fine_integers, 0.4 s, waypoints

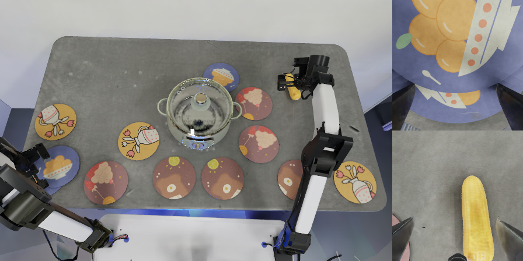R 610 -367 78, 55 6 -83, 11 -99 0, 88. L 191 574 17, -6 6 -100, -75 -66 0, 88. Camera 10 30 944, 39 -2 -92, 3 -100 3
60968,-36735,7759,-29683,-1655,-9056,8780,19141,57352,1660,-28267,12871,1201,8780

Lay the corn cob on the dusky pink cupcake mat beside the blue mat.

59743,-39951,6069,-29442,-2401,-8900,8780,22432,53175,1645,-28457,12540,1343,8780
